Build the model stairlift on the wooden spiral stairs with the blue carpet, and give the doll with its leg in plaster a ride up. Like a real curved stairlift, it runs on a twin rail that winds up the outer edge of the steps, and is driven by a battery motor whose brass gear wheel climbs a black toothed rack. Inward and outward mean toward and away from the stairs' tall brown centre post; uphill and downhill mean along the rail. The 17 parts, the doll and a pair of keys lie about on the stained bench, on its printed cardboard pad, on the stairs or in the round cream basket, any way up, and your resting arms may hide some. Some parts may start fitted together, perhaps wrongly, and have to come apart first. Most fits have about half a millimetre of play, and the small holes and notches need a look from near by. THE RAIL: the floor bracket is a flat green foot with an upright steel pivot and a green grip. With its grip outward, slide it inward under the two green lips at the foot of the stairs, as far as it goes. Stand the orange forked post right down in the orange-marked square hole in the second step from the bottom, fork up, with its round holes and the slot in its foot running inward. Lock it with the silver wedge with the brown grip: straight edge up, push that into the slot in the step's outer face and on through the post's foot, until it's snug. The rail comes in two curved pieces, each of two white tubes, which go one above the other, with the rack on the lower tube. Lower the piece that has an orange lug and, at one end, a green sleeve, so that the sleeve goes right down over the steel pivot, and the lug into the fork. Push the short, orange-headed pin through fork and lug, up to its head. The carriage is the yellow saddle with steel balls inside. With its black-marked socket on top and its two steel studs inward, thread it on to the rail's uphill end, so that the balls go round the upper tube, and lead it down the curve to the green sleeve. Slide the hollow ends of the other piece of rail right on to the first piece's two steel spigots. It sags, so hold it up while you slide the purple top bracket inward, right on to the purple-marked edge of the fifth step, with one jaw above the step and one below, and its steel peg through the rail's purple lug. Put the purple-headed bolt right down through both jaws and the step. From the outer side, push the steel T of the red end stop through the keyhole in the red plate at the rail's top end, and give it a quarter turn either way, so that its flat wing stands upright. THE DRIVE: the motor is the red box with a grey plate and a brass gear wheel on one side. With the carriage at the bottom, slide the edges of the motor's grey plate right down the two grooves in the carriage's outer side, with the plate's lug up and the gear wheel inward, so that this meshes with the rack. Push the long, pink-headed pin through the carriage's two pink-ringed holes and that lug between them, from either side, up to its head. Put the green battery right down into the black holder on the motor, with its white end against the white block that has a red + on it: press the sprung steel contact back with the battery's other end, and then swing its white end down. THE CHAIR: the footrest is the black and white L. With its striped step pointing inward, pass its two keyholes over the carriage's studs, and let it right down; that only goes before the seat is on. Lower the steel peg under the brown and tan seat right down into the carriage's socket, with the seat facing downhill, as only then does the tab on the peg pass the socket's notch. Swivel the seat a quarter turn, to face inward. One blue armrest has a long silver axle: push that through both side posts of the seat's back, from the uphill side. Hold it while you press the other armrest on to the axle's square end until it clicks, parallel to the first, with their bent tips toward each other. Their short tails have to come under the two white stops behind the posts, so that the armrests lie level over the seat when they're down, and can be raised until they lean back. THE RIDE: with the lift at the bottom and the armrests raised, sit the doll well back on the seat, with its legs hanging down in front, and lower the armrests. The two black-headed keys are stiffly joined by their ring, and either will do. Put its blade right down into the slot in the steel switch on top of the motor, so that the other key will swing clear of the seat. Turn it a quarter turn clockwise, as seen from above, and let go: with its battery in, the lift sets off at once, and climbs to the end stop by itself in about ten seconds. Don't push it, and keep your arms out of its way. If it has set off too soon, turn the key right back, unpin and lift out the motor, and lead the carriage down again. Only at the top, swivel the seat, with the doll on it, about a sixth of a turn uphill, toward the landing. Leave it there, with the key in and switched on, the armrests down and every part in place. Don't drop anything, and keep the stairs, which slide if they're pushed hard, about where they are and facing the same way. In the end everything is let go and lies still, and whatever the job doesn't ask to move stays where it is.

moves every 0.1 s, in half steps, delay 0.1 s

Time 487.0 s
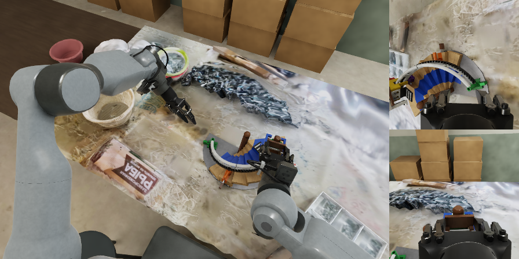C558 R565667343531549582592505462054e610631222 L499688379549582471437557553051e434581324

R489498505500508500490
R491498505e496488514
R494498502e501488502
R494498502
